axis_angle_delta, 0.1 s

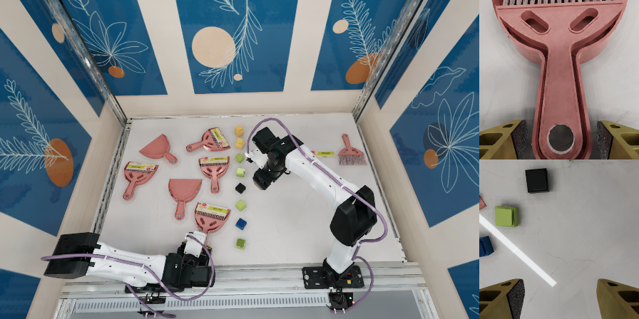R 304 -88 159, 14 14 -98, 71 -70 0, 51. L 108 158 21, 69 -18 -70, -28 -96 -2, 50. Camera -140 6 974, 55 0 -84, -2 -100 -1

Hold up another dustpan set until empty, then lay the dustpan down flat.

right gripper: 5.2
left position: -0.3 0.3 -0.7; rotation: -0.31 0.92 0.25 1.1; gripper: 5.0
